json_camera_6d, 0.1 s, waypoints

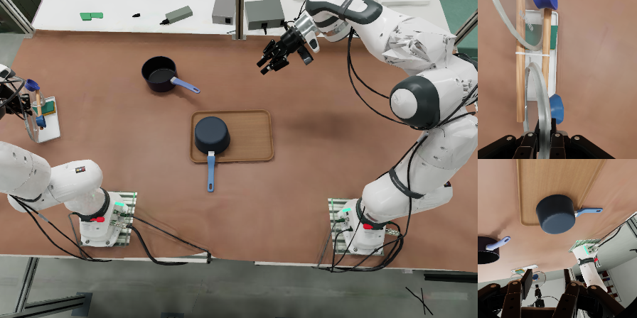R 87 -346 1026, -73 55 41, 25 77 -58, 46. L -859 -187 1102, 4 37 93, 93 -36 10, 14. Camera 1153, 1 -38 -93
{"right": {"position": [0.087, -0.346, 1.026], "rotation": [0.637, 0.319, 0.701, 0.252, 0.774, -0.581], "gripper": 0.046}, "left": {"position": [-0.859, -0.187, 1.102], "rotation": [-0.370, -0.859, 0.353, 0.928, -0.358, 0.102], "gripper": 0.014}}

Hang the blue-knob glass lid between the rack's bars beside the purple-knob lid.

{"right": {"position": [0.088, -0.345, 1.026], "rotation": [0.638, 0.316, 0.702, 0.256, 0.773, -0.581], "gripper": 0.046}, "left": {"position": [-0.858, -0.191, 1.101], "rotation": [-0.364, -0.862, 0.352, 0.931, -0.349, 0.107], "gripper": 0.000}}
